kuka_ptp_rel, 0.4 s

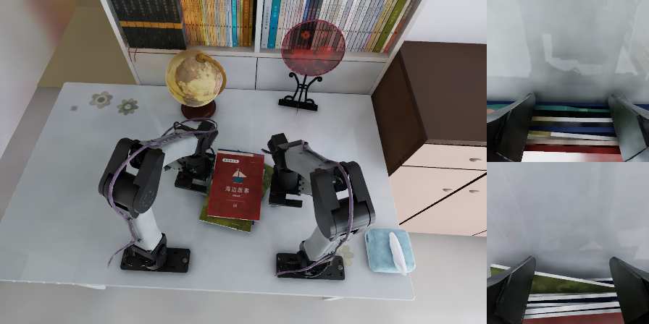R joints 19 94 50 -52 5 117, 231 -132 18, -6 -12 -99, -99 13 4, 87. L joints -21 102 59 -50 -5 -103, 264 106 15, -1 10 -100, 99 -15 -3, 87. Camera -145 -27 917, 48 1 -88, 4 -100 1

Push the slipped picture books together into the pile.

R: PTP_REL {A1 1.34, A2 3.19, A3 3.74, A4 2.06, A5 -4.19, A6 0.20}
L: PTP_REL {A1 -0.04, A2 0.19, A3 -0.19, A4 1.05, A5 3.82, A6 0.22}
L: GRIP(87.0)
